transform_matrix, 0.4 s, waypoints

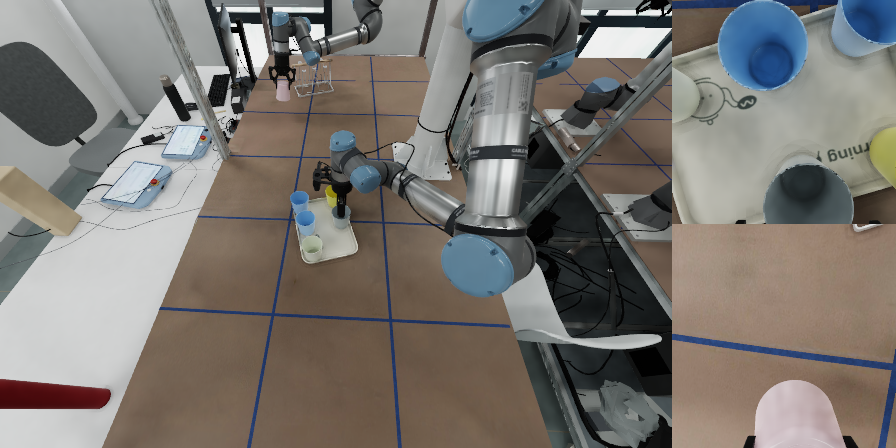R 722 -378 170, 11 14 -99, -99 -8 -12, 65. L 383 414 119, 0 0 -100, -2 -100 0, 87. Camera 377 1052 914, 3 -58 -82, -100 -4 -1
right matrix: 0.094 -0.990 0.106 0.722 -0.988 -0.079 0.136 -0.378 -0.126 -0.118 -0.985 0.170; gripper: 0.065
left matrix: 1.000 -0.016 0.000 0.383 -0.016 -1.000 -0.005 0.414 0.000 0.005 -1.000 0.119; gripper: 0.087

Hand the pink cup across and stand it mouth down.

right matrix: -0.013 -1.000 -0.006 0.694 -1.000 0.013 -0.003 -0.471 0.003 0.006 -1.000 0.086; gripper: 0.025
left matrix: 1.000 -0.016 -0.002 0.383 -0.016 -1.000 -0.002 0.414 -0.002 0.002 -1.000 0.119; gripper: 0.088
